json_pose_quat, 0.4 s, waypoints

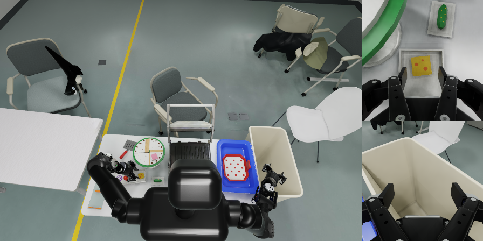R 374 -610 151, 72 -54 -44, -60 -80 -1, 87. L 290 321 66, 8 -44 -89, -98 -20 1, 54. Camera -135 25 1423, 55 2 -84, 7 -100 2
{"right": {"position": [0.374, -0.610, 0.151], "rotation": [0.166, 0.803, -0.272, 0.503], "gripper": 0.087}, "left": {"position": [0.290, 0.321, 0.066], "rotation": [0.149, 0.754, -0.614, 0.177], "gripper": 0.054}}

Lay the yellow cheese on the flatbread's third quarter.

{"left": {"position": [0.292, 0.319, 0.060], "rotation": [0.147, 0.752, -0.617, 0.179]}}
